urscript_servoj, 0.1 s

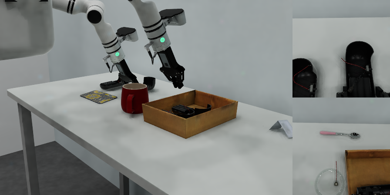R joints 67 94 -153 -76 46 64 83, 457 -134 99, 45 -7 -89, -5 -100 6, 11. L joints -52 -113 122 46 -28 -50 -42, 500 139 23, 47 -4 -88, -7 -100 0, 62. Camera -302 -812 362, 65 71 -29, 74 -68 0
servoj([1.1738, 1.6354, -2.6709, -1.3206, 0.8047, 1.1148, 1.4573]) # right
rq_move(212) # right
servoj([-0.9007, -1.9711, 2.1282, 0.7967, -0.4822, -0.8677, -0.7390]) # left
rq_move(1) # left

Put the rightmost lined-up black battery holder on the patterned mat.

servoj([1.2506, 1.7636, -2.6737, -1.1978, 0.7955, 1.1367, 1.4724]) # right
rq_move(216) # right
servoj([-0.9004, -1.9703, 2.1297, 0.7923, -0.4827, -0.8653, -0.7372]) # left
rq_move(0) # left
